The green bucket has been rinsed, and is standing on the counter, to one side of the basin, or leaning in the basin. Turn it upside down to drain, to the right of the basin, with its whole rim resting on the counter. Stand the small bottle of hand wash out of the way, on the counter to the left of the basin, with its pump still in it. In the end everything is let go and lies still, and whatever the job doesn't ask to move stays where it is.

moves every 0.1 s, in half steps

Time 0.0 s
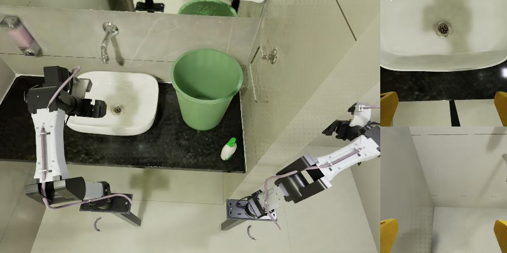C561 R641674357501555584600502498094 L409674365503588548600501492094

L516506499502504498500
L535512498505508497500
L559518498509514494500
L576514493516518491500
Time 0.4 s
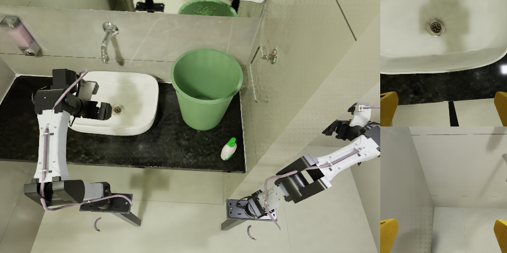C561 R641674357501555584600502498094 L413677366506588547599500488094

L573510490518516489500
L577512489517516487500
L583516490517518485500
L585520489515518484500
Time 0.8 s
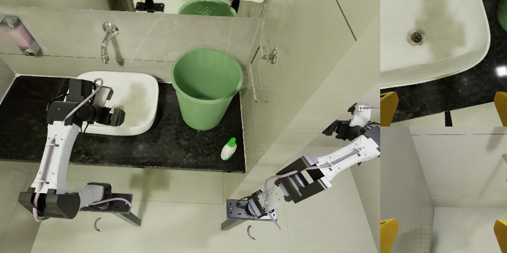C561 R641674357501555584600502498094 L426681365514583553597499476094

L586520487513518482500
L586520487513518482500
L584520484513518484500
L584520482513518484500
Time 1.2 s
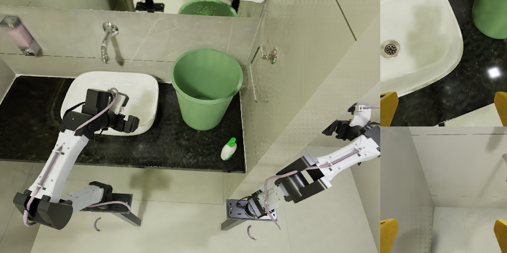C561 R641674357501555584600502498094 L440687364526578556593495464094

L582520484515518484500
L578520485513516484500
L574522483513516486500
L576522483513516486500
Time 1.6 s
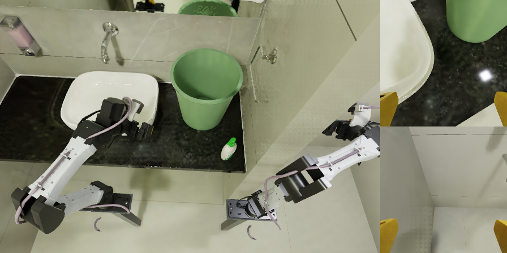C561 R641674357501555584600502498094 L456692362541571558586491450094

L574522483513516486500
L572522482513516486500
L572522482515516486500
L570522482514516488500
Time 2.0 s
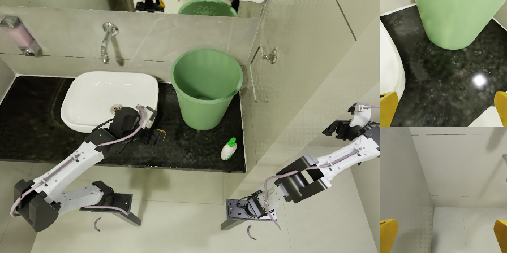C561 R641674357501555584600502498094 L469697360553563558579490439094

L571524480512516488500
L573530480510516490500
L573534480510516492500
L573538478510516492500
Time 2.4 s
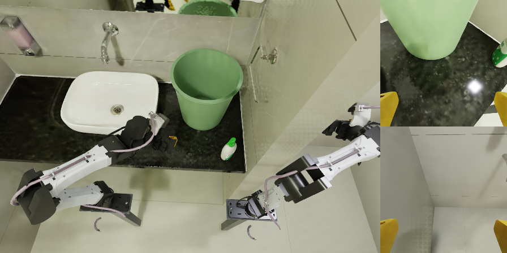C561 R641674357501555584600502498094 L481701357562555556571490431094

L573536476510516490500
L569536476510516492500
L570536474510516492500
L572536472512516492500
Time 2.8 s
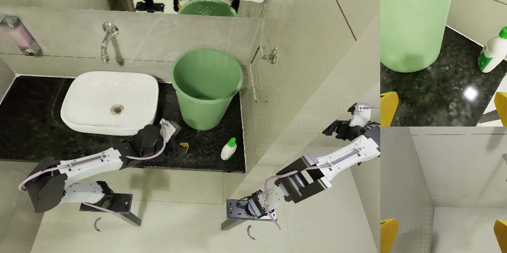C561 R641674357501555584600502498094 L496706353573545552562491422094

L570536472512516492500
L568540469511516494500
L566538469514518492500
L567538467513518494500
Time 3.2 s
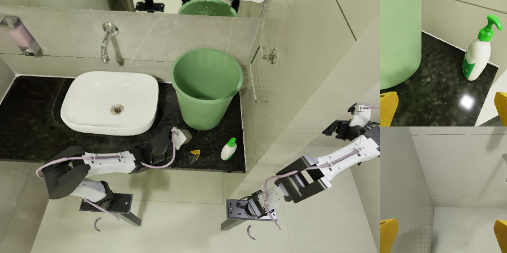C561 R641674357501555584600502498094 L508711349581536547553493415094

L560538468513518496500
L554534471513516496500
L545526475511514496500
L536520478509512495500
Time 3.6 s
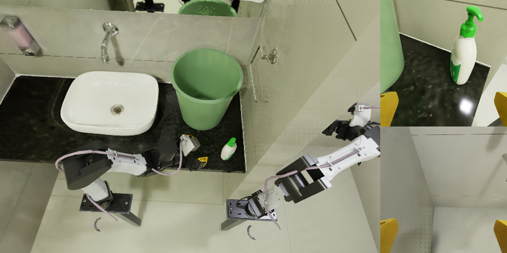C561 R641674357501555584600502498094 L517717345585531542546496411094

L532512481509510495500
L527506482509508495500
L521502485507508497500
L520498489507506497500
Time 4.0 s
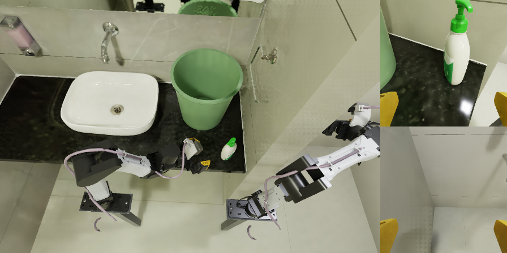C561 R641674357501555584600502498094 L520720343587529540543498410094

L522494490505506495500
L524494488505506495500
L526492488507506493500
L528488491508508491500
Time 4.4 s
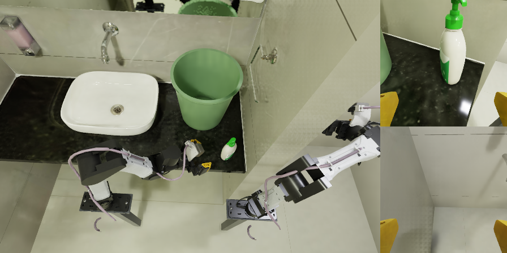C561 R641674357501555584600502498094 L522722341588528539541498409094

L523486494507506493500
L519482495505504495500
L519476495505504493500
L519476495505504493500
L519476497505504493500
L519476497505504493500
L519476497503504492500
L519476497503504492500
L519476497503504492500
L517476497503502492500
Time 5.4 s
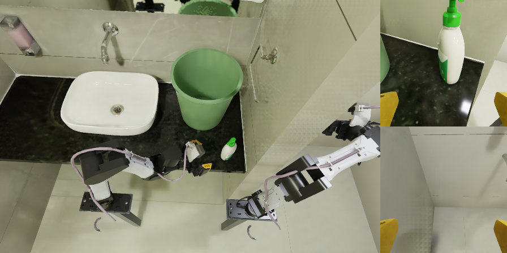C561 R641674357501555584600502498094 L522722341588528539540499409094

L516476499503502492500
L514482498503502494500
L513484498503502494500
L511484498503502494500
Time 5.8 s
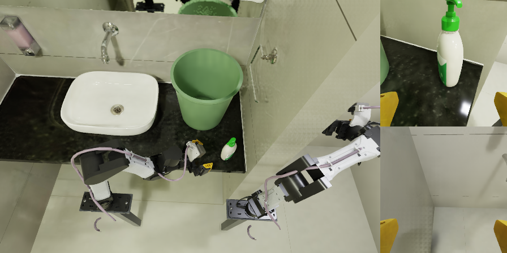C561 R641674357501555584600502498094 L523722341588527538540499408094

L511486498
L511486498
L511486498
L511486498
L511486498
L511486498
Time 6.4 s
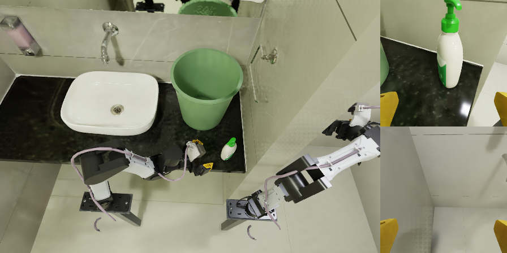C561 R641674357501555584600502498094 L523721341589526538540499408094

L509488497
L504494499
hold
hold
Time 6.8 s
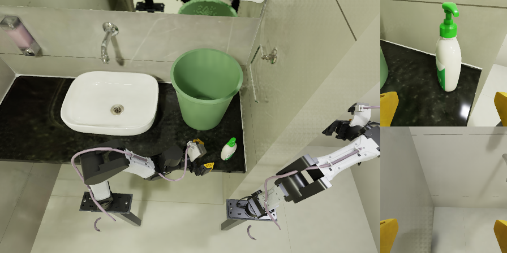C561 R641674357501555584600502498094 L524720341589525538540500408094

hold
L515510505503496496500
L529520507506492491500
L547540512506486487495
L553554520507478485495
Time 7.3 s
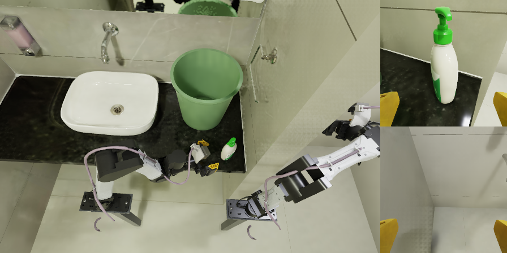C561 R641674357501555584600502498094 L531722341590515540541500409091

L548552525506476489500
L549548533504478490500
L554534542504478490500
L550528539504482490500
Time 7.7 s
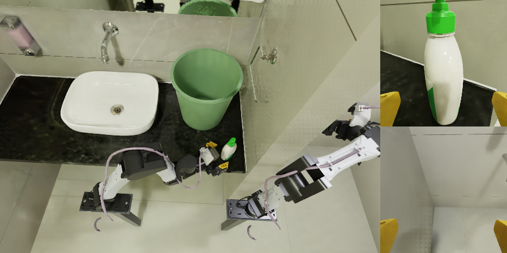C561 R641674357501555584600502498094 L542730345587507549549501413090

L541522534501488496500
L535516531500492498500
L531508530498494500500
L527512529497494504500
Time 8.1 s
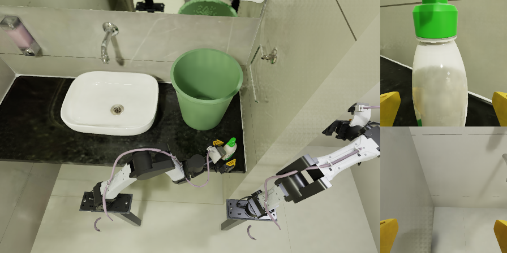C561 R641674357501555584600502498094 L550730349586504551551500414090

L519514528497496506500
L516512525497496504500
L507512519497496504495
L499514518497496504495
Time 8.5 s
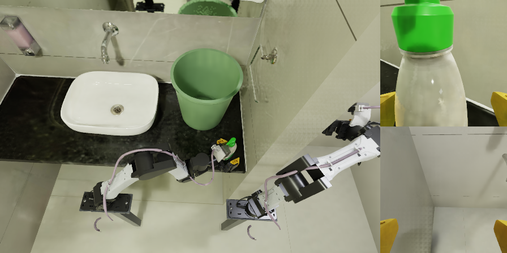C561 R641674357501555584600502498094 L553730350586504551551500414087

L493516515497496504494
L493518515497496504494
L491518515497496506494
L491514515497496504494
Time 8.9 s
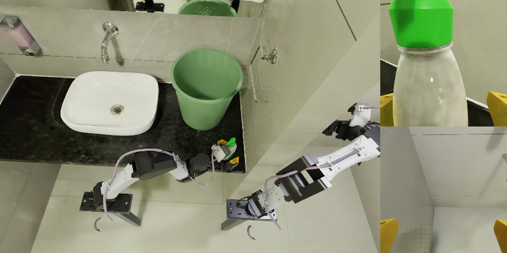C561 R641674357501555584600502498094 L554730350586504551551500414078

L491512515497496504494
L491512515497496504494
L491512515497496504494
L491512515497496504494
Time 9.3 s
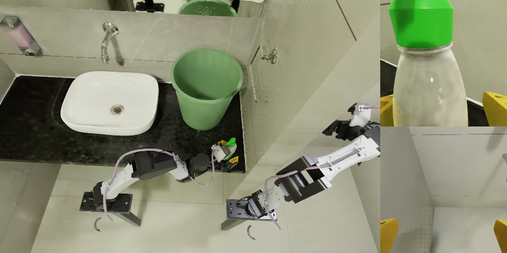C561 R641674357501555584600502498094 L554730350586504551551500414071

L491512515497496504494
L491512515497496504494
L494510513497496504494
L494508509498498502494
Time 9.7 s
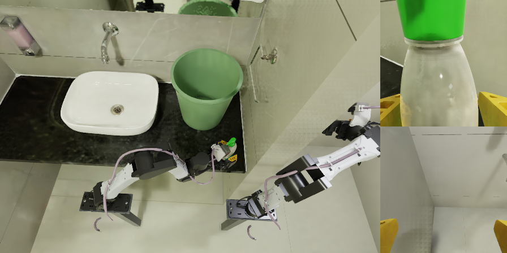C561 R641674357501555584600502498094 L553731351586506551551501414061

L497504506498498500494
L497504504500498500494
L497502504500498500494
L497504506500498500494
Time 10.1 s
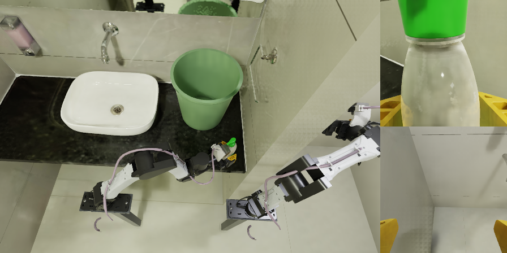C561 R641674357501555584600502498094 L553732351586506551552501414053

L497502504500498500494
L497504504498498500494
L497504504498498500494
L497502504500500500494
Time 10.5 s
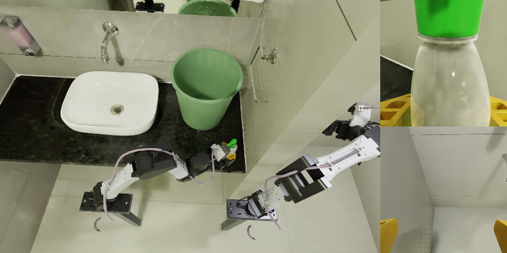C561 R641674357501555584600502498094 L553732351585506552552501414045

L497504504500500500494
L497504504498500500495
L497504504498500500495
L496492501500500500507
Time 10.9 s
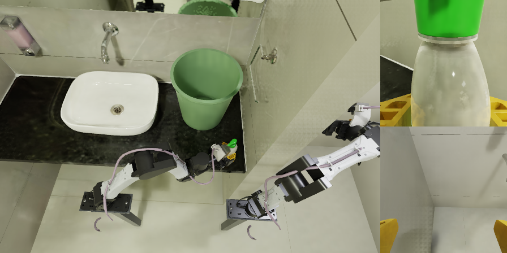C561 R641674357501555584600502498094 L553732351585506552552501414044

L494482501
L494454501
L494428501
L494400501
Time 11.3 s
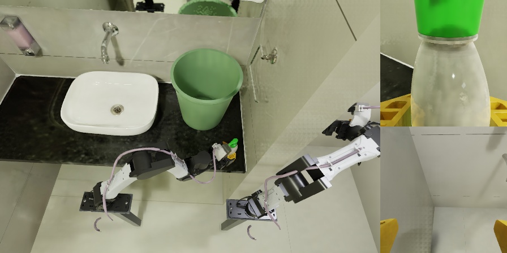C561 R641674357501555584600502498094 L553731351585511552552502414044

L494376501502500490500
L494388501502500488500
L492416501504500489500
L492448501502500490500
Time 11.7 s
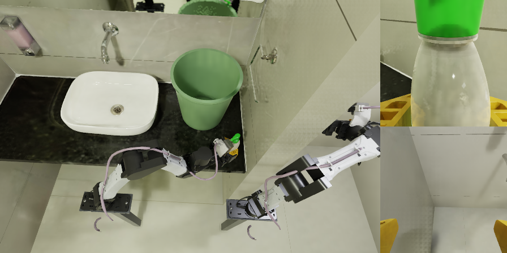C561 R641674357501555584600502498094 L553721351585509552552502415044

L494462501501500492500
L494462501501500492500
L492462501501500492500
L494462501501500492500
L494462501501500492500
L494462501501500492500
L492462501501500492500
L494462501501500492500
L494462501501500494500
L494462499501500494500
L494462499501500492500
L494462499501500492500
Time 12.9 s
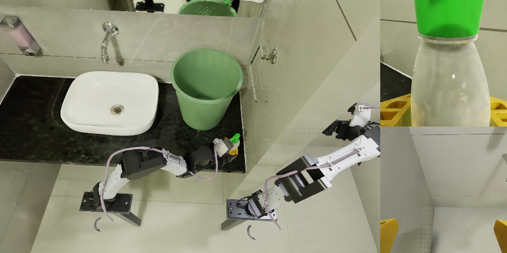C561 R641674357501555584600502498094 L553720351585509552552502415044

L494464499501500492500
L494464499501500492500
L494464501501500492500
L494464499501500492500
L494464499501500492500
L494464499501500492500
L494464499501500492500
L494464499501500492500
L494468499501500494500
L496480501
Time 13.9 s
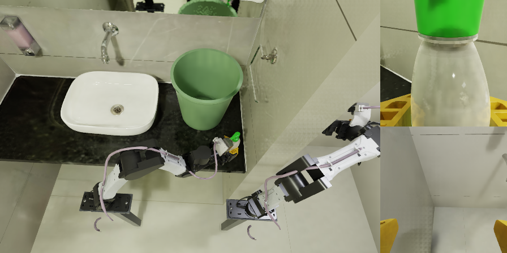C561 R641674357501555584600502498094 L553716351585507552552501415044

L498492502
L498502502
L498504500
L498504500
L498504500
L481496503498496500500
L464490506498494500500
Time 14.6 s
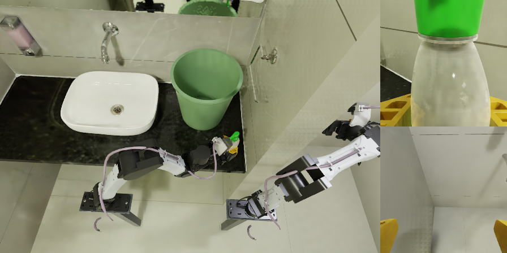C561 R641674357501555584600502498094 L551716351585507552552501415044

L441476514498488498500
L427464522499482496500
L429462522499482496500
L427466524498480498500
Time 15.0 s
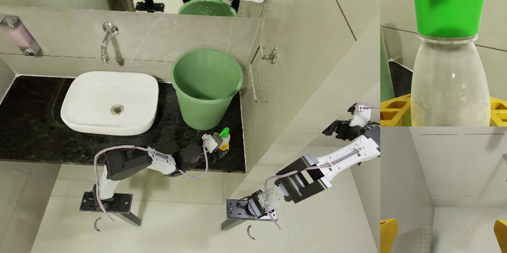C561 R641674357501555584600502498094 L540711353581506558558500418044

L423472523500480498500
L419476524500480500500
L418480526498478500500
L418478526498478500500
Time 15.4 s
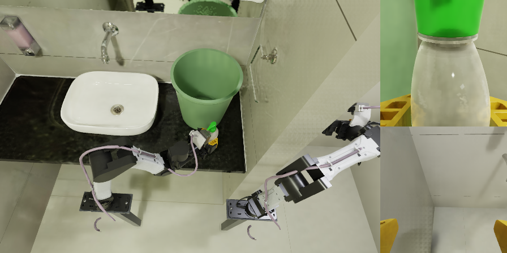C561 R641674357501555584600502498094 L529706356576505564564499424044

L419480524498478502500
L416486526497478504500
L416488526498480502500
L418490528498480502500
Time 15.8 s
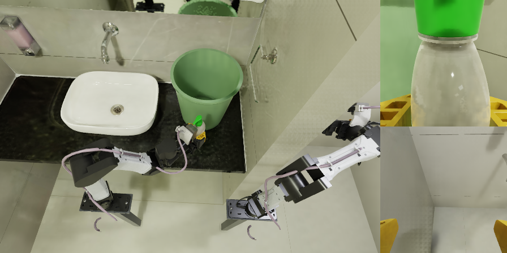C561 R641674357501555584600502498094 L513699360568504573573498432044

L420492529497480504500
L420494529497480504500
L420492527497480504500
L420496529497480504500
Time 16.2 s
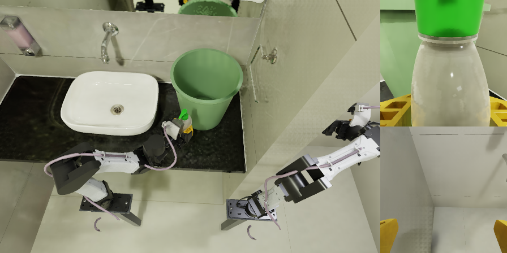C561 R641674357501555584600502498094 L499695365560504580580498440044

L420496529497480504500
L420500529497480504500
L420502529497480504500
L422502529497480506500
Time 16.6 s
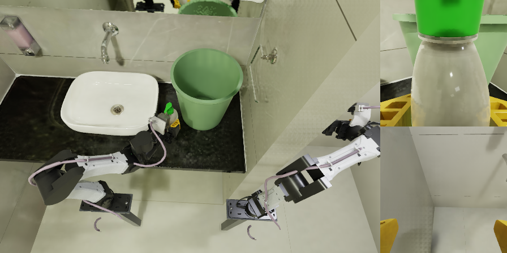C561 R641674357501555584600502498094 L485692370551503586586498449044

L424504527495482505500
L424506527497482506500
L423506525497482504500
L427512524495484505500
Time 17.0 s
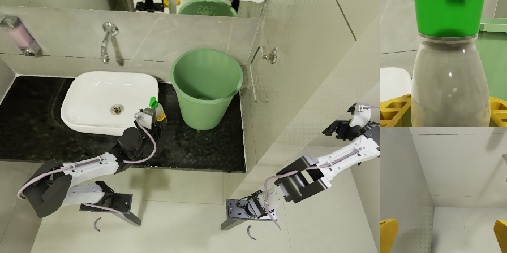C561 R641674357501555584600502498094 L470689375538502592592498462044

L429512522495486505500
L429512522495488505500
L431514522495488505500
L431516520495488505500
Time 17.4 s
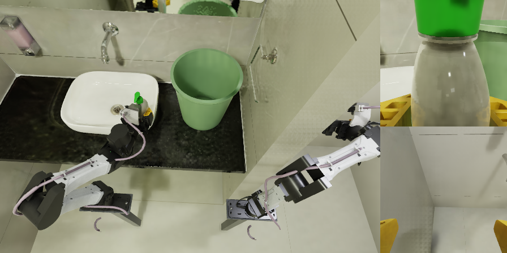C561 R641674357501555584600502498094 L455688379527502596596497473044

L431516520493488505500
L432518518493488505500
L432516518493488505500
L432518518493490505500
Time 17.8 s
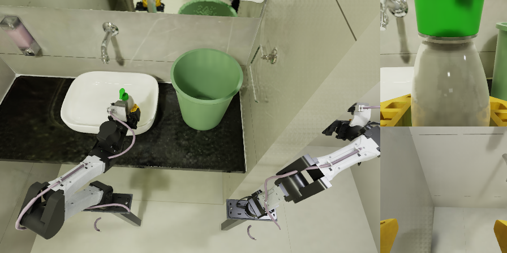C561 R641675357501555584600502498094 L442687381516502599599497484044

L432520518493490505500
L432520517493490505500
L434522517491490505500
L434520517491490503500
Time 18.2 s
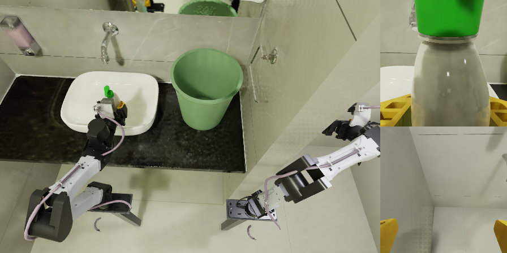C561 R641675357501555584600502498094 L425687384503502600600497497044

L432518517493490503500
L430516516493488503500
L432514517493490503500
L432514518493490503500
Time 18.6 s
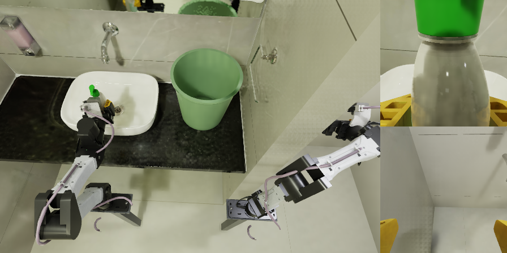C561 R641675357501555584600502498094 L411687385492503600600497509044

L429510520493490503500
L429504522494490501500
L429494522498490502500
L427486524500490502500
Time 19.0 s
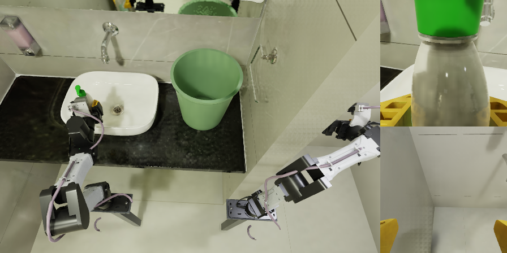C561 R641675357501555584600502498094 L396689386481506598598496520044

L427486524499490504500
L423488523499490504500
L423490521499490504500
L421492521498490502500
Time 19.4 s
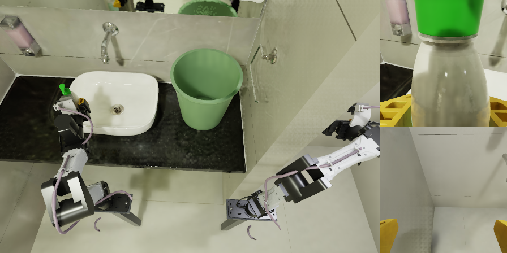C561 R641675357501555584600502498094 L382688386470506595595496530044

L421494521498490502500
L419494520499490504500
L419496520499490504500
L417502520498490502500
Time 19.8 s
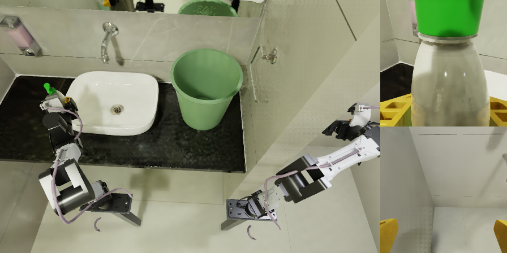C561 R641675357501555584600502498094 L370688386462505592592496538044

L415506520498488502500
L416506518498488502500
L416514518498488502500
L414516517498488502500
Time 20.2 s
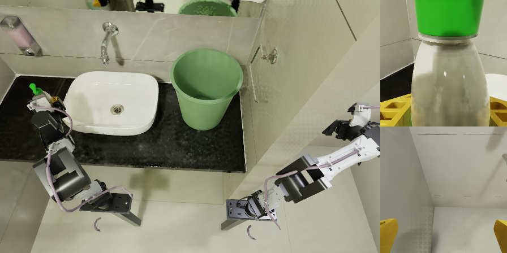C561 R641675357501555584600502498094 L354689386452505587587496548044

L414522517498488502500
L414528517496488501500
L414532517496488501500
L412534515496488501500
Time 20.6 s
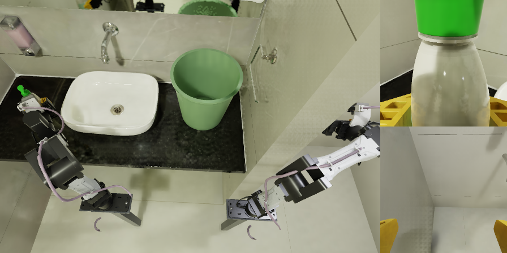C561 R641675357501555584600502498094 L340692386444505583583496556044

L412540513498486502500
L413546511498486502500
L415552511496486499500
L415560509494484499500
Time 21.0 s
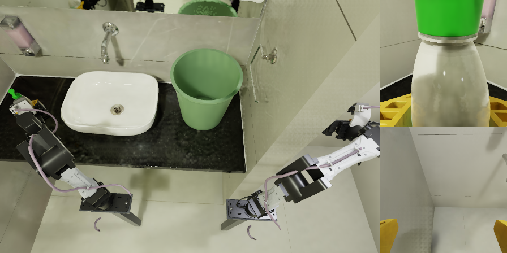C561 R641675357501555584600502498094 L328698387438505579579496562044

L415562507496482499500
L418564506496482499500
L418572502496482499500
L419574500496482499500
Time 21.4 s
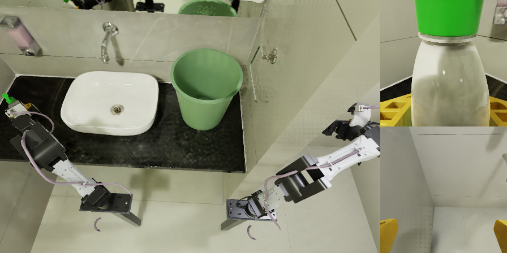C561 R641675357501555584600502498094 L316706386432505573573496568044

L421576500496482499500
L423580501496480499500
L423582499496480499500
L425586497496480497500
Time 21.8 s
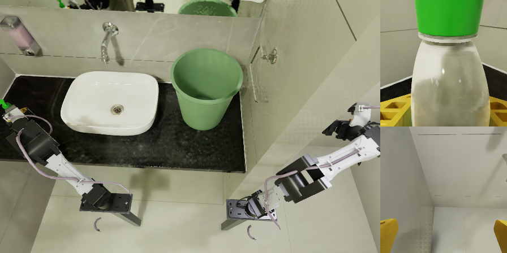C561 R641675357501555584600502498094 L305716386426504567567497574044

L432586496496482497500
L442582496496484497500
L460566499496490499500
L470560499496492499500
